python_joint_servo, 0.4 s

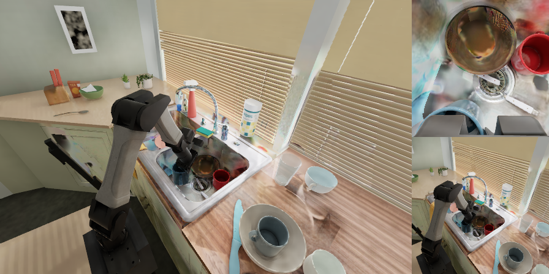R joints 26 126 61 1 5 6, 362 165 -35, 43 12 -90, 32 -95 3, 7. Camera 47 -316 611, 53 60 -59, 77 -64 5
arm.servo_j([0.451, 2.190, 1.059, 0.010, 0.080, 0.099])
arm.gripper.move(0.007)

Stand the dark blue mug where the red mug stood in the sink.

arm.servo_j([0.453, 2.220, 1.068, 0.111, 0.022, 0.065])
arm.gripper.move(0.000)
